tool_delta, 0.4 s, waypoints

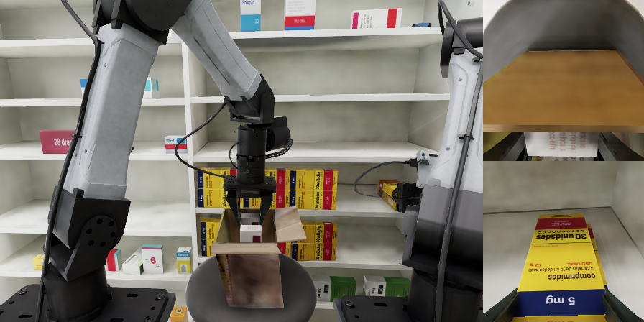R 401 247 645, 8 23 97, 100 4 -9, 49. L 14 260 539, -3 100 0, 100 3 -7, 43. Camera 368, 0 24 97, 100 1 0

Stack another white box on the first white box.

R505514532499504499498 L503503502497500500500
